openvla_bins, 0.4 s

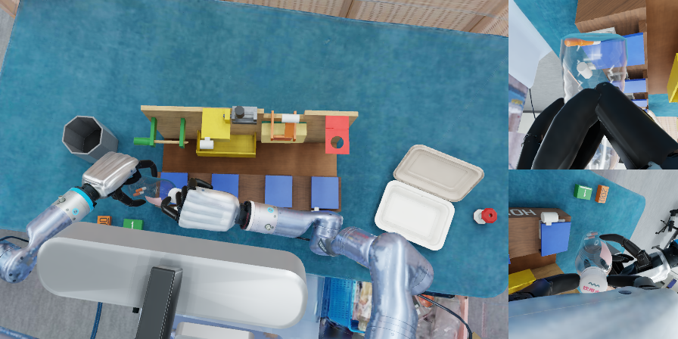R -154 56 873, -67 -8 73, -74 9 -67, 29, tips -16 93 116, -34 114 142, -35 76 91, -47 74 74, -60 69 60. L -234 41 951, 65 41 64, 36 -91 22, 52, tips 11 89 128, 30 128 149, 31 83 91, 43 85 73, 56 79 58. Camera 1107, 0 -17 -98

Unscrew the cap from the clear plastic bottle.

134 129 121 131 128 126 50 128 128 128 128 128 128 128 128 128 128 128 128 128 128 128 128 128 128 128 128 128 104 128 128 128 128 128 128 128 128 128 128 128 128 128 128 128
